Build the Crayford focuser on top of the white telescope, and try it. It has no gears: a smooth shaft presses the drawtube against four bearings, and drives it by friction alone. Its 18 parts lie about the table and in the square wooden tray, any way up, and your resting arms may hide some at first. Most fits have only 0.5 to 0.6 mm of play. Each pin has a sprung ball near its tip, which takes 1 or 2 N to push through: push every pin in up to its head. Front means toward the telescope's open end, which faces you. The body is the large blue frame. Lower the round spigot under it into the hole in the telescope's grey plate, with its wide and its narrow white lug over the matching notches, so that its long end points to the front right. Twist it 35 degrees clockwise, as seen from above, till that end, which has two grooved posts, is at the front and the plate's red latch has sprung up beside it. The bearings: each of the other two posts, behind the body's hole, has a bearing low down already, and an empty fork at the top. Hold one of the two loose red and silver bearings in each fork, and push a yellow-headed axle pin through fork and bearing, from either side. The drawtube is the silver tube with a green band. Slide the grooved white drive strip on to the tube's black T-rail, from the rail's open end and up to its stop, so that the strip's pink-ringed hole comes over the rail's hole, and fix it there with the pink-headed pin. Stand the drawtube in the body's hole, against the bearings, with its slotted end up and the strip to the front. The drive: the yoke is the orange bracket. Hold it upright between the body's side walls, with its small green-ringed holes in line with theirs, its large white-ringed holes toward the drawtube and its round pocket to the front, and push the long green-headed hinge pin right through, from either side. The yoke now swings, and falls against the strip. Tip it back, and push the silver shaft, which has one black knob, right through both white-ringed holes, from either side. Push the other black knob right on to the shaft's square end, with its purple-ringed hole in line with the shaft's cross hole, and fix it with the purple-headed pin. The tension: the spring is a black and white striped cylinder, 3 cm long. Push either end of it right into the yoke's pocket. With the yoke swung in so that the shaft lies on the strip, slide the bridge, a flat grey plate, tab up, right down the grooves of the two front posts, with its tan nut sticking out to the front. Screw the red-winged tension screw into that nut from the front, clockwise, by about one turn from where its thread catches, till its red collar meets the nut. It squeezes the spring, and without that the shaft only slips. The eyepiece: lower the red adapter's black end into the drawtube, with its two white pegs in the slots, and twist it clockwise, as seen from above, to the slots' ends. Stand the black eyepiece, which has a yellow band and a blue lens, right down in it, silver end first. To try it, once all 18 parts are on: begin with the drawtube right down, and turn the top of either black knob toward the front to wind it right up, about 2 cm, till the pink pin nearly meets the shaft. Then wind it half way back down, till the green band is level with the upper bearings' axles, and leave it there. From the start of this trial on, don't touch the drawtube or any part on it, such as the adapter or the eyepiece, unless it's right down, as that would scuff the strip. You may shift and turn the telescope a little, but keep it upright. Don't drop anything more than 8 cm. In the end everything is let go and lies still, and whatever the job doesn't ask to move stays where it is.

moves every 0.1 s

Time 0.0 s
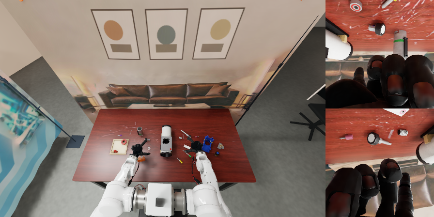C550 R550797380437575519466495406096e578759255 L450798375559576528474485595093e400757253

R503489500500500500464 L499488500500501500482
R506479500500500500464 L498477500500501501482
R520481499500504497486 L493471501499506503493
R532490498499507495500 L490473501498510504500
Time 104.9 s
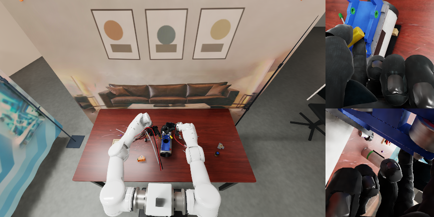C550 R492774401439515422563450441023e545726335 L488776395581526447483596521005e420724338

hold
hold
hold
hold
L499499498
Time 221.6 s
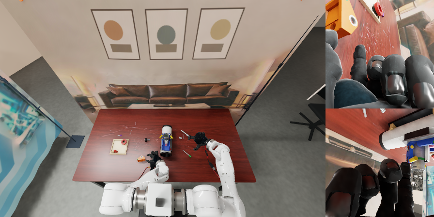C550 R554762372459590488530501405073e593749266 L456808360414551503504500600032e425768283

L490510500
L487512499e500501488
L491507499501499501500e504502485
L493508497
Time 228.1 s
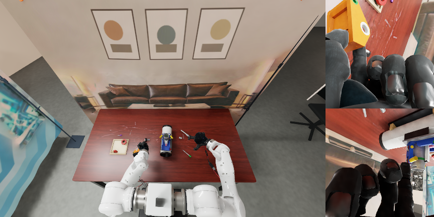C550 R554762372459590488530501405073e593749266 L442781366454589503518506598014e412766270

L487462509498502482500
L487462510499502482500
L486462511499501483500
L486462511498501483500e490496528
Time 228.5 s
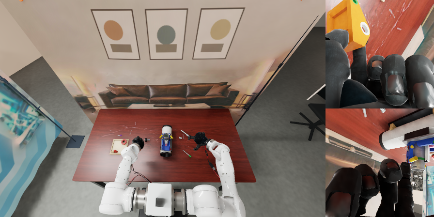C550 R554762372459590488530501405073e593749266 L440768368479598498525507596014e414766276

L487462511498502482500e475490530
L481463512499501484500
L481465512498501484500
L484466511497501483500e462478520
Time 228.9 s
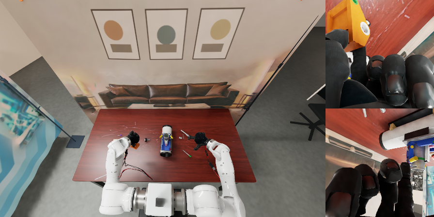C550 R554762372459590488530501405073e593749266 L437755371506600493532505595014e406762286

L483466512498501484500e455473515
L480468511498502485500
L484471509497502485500
L487473509497501486500e472477506
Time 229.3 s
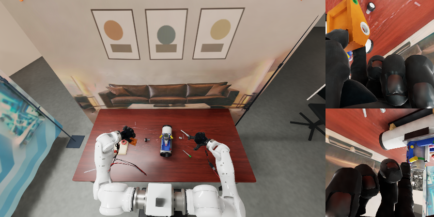C550 R554762372459590488530501405073e593749266 L433743374530595487537501593014e394754292

L489479508498501489500e472478500
L488485506498500492500
L493492503499500496500
L496496502
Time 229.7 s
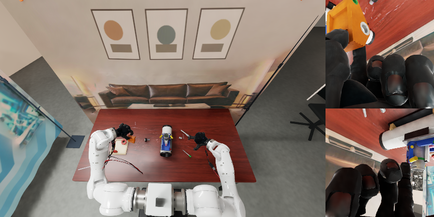C550 R554762372459590488530501405073e593749266 L431738376539591484538500593014e388749292

hold
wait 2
L503499501500499500500e498498500
L512498502500497500500e496496499
L523499504500495501500e492493499
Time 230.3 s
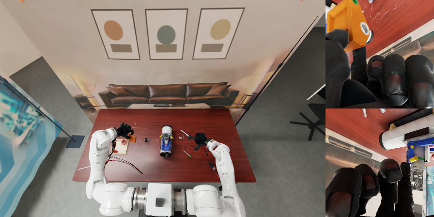C550 R554762372459590488530501405073e593749266 L433737377540591486534500594014e387748292

L532499505502493502500e489489498
L536499506504492502500e487487498
L537499505507492501500e486486497
L534498504509492501500e487486497
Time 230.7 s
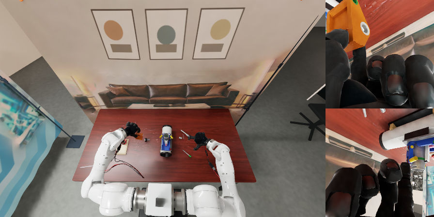C550 R554762372459590488530501405073e593749266 L446736381541591499520492598014e382744292

L530499501509494501500e488487497
L524499499508496501500e491489498
L514499498505498500500e494493498
L506500497e497497499
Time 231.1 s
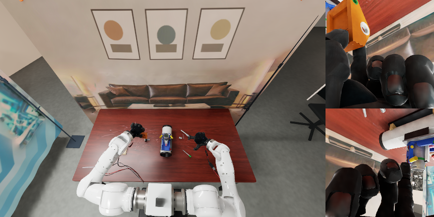C550 R554762372459590488530501405073e593749266 L454735381541591510515483597014e379740291

L501501499
hold
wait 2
L511504499
L521508500
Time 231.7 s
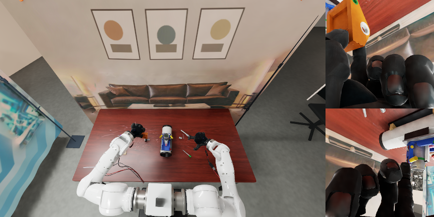C550 R554762372459590488530501405073e593749266 L456736381540591510514483597014e380741292

L532512498
L536513498
L530509497
L530509497
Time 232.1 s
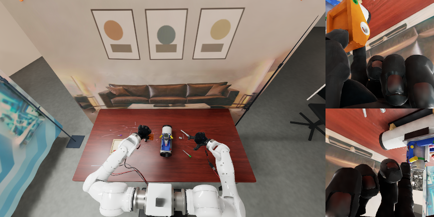C550 R554762372459590488530501405073e593749266 L467741380540591510514483597014e386745297

L532511499
L535513497
L536513498
L536514499
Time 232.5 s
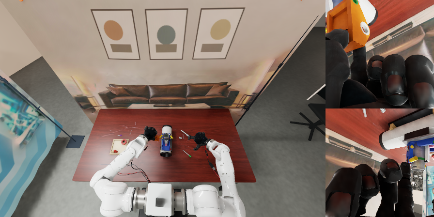C550 R554762372459590488530501405073e593749266 L479746380540591511514482597014e393749301

L535515498
L531514497
L527512498
L522511498
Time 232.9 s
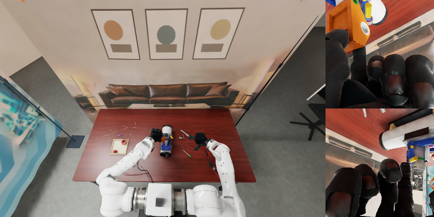C550 R554762372459590488530501405073e593749266 L490752379540591510515482597014e400752304

L518509498
L512505499
L509504499
L508505500
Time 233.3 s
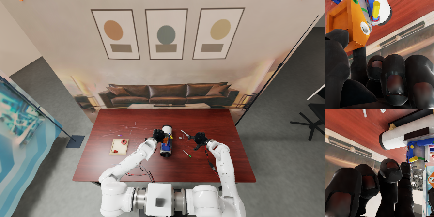C550 R554762372459590488530501405073e593749266 L494754379541591510515482597014e403754305

L508506499
L507507499
L507506499
L507507499
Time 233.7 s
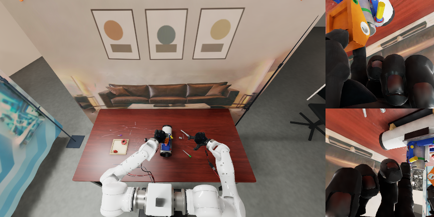C550 R554762372459590488530501405073e593749266 L496756379541591510515482597014e404755305

L506505499
L504503499
L502501499
hold
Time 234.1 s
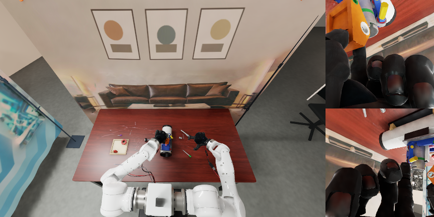C550 R554762372459590488530501405073e593750266 L497757379541591510515483597014e405755305

hold
R500506499500504501460
R501511499500508502460
R500519497500512503474
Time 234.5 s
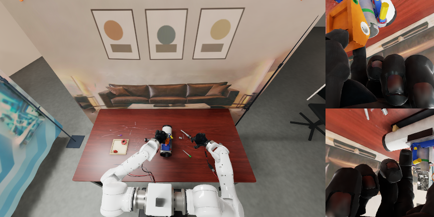C550 R555765372457590491522501403031e590752263 L497757379541591510515483597014e405755305

R500522496500515503500
R500528494500517504500
R500530494501518504500
R500532494500519505500
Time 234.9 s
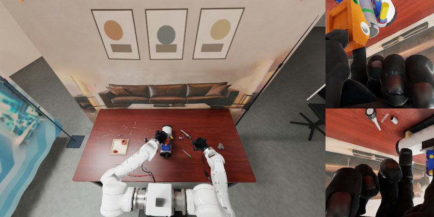C550 R556776371453588504497503400028e579757252 L497757379541591510515483597014e405755305

R499532494500519505500
R499533494500519505500
R498533494500518505500
R498534494500519505500e471504481
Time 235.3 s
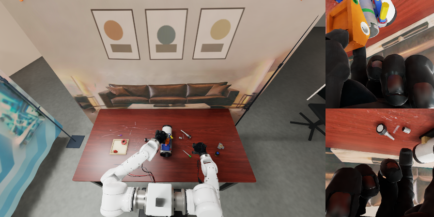C550 R557788370451585519470504405028e566761244 L497757379541591510515483597014e405755305

R499535494500519505500
R498536494500518505500
R498534495500517504500
R497523496499511503500
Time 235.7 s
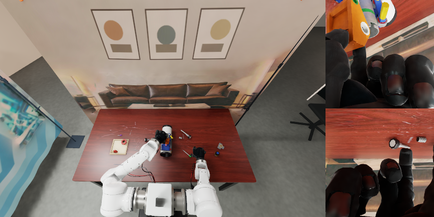C550 R557800368453582532447503415028e554762240 L497758379541591510515483597014e405755305

R497519497499509503500
R500517498500510502500
R498519498500509502500
R498514499500507502500
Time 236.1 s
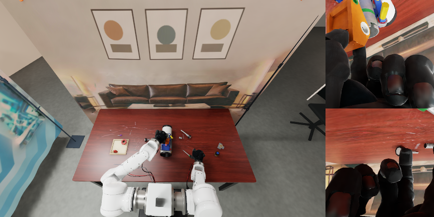C550 R557807367455581538437501422027e548763240 L497758379541591510515483597014e405755305

R499511500500505502500
R499508500500504501500
R499508500500503501500
R498508501500503501500
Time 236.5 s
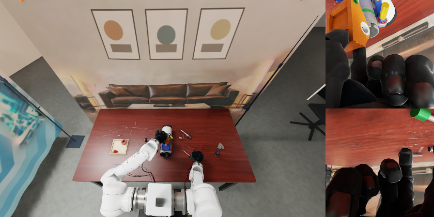C550 R557810367456580541433501426027e545763241 L497758379541591510515483597014e405755305

R499508501500503501500
R499507500500503500500
R499504500
R499502501
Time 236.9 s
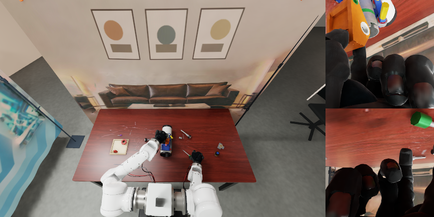C550 R556812367457580542430500428027e543763241 L497758379541591510515483597014e405755305

hold
hold
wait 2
R498507500
R497512500500501500500
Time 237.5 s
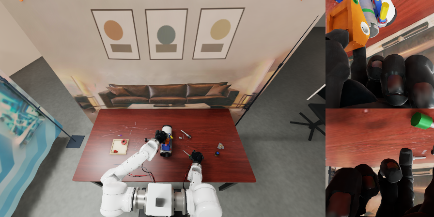C550 R556814367457580543430501428027e543763242 L497758379541591510515483597014e405755305

R496514499
R497508500
R498507501
R499507501
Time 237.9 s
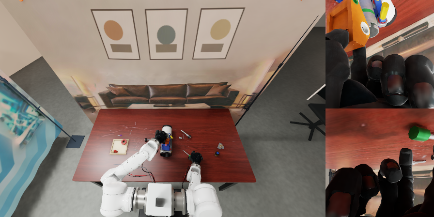C550 R555817368457580543430501429027e542764243 L497758379541591510515483597014e405755305

R499508500
R499507500
R498507501
R498507501
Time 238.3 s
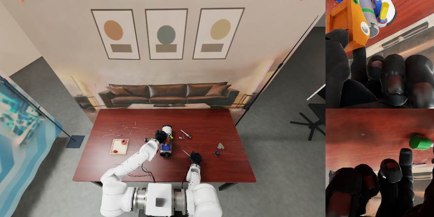C550 R555820368458580543430501429027e542764244 L497758379541591510515483597014e405755305

R498504501
hold
hold
hold
hold
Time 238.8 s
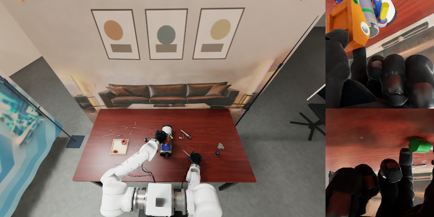C550 R555821368458580543430501429027e542764244 L497758379541591510515483597014e405755305

R499500500500501500481
R500500500500501500481
hold
hold
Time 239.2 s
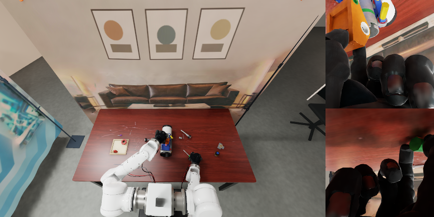C550 R555821368458580543429500429012e542764244 L497758379541591510515483597014e405755305

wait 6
R500491500
R499481500
R495475502501494501500
R491475503501489501500
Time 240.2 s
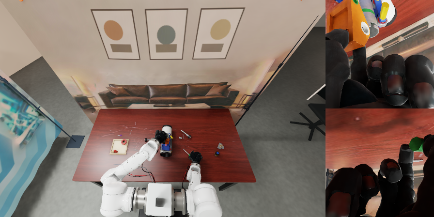C550 R554814368455580541433500426012e543764243 L497758379541591510515483597014e405755305

R489475504501485501500
R487473505501483501500
R486473506501482501500
R485473507501482501500
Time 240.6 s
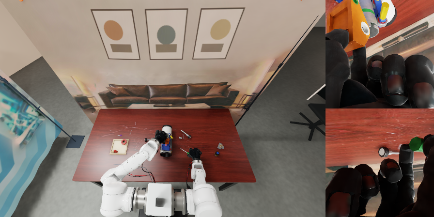C550 R548805370445579529452499412012e552763243 L497758379541591510515483597014e405755305

R484473508501482501500
R484474508502482501500
R483475508502482501500
R482476508501482501500
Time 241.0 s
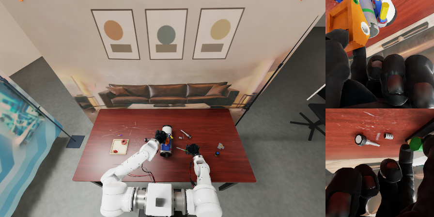C550 R541796373438577514476499403012e561764248 L497758379541591510515483597014e405755305

R481477508501482501500
R480479507502483501500e521499523
R485488505501489500500
R490494502500494500500
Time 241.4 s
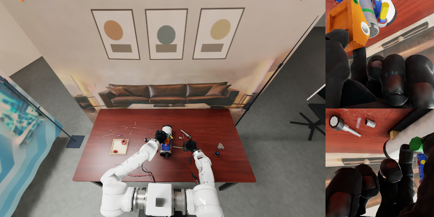C550 R535789375436577504495500400012e568763256 L497758379541591510515483597014e405755305

R492497501500496501500
R492497501500496501500
R492497501500496500500
R493497500
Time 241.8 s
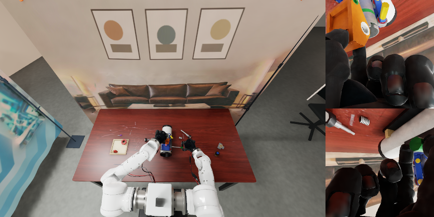C550 R533788376436577501499500400012e569764257 L497758379541591510515483597014e405755305

R496498500
R498499499
R498499500
R498499500
R498499500
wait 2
L499491499
L497482497
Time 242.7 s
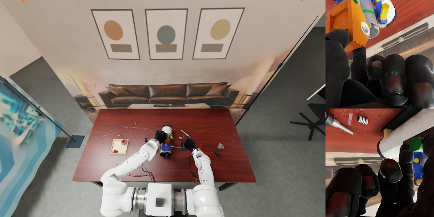C550 R532788376436576500500500400012e569764258 L497756378541591509515484598014e405755306

L496473497
L496471498
L493460497
L491449495
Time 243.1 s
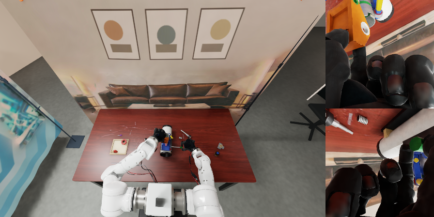C550 R532788376436576500500500400012e569764258 L495745376540591508515485598014e406752311

L491439495
L491438495
L491437496
L490437496
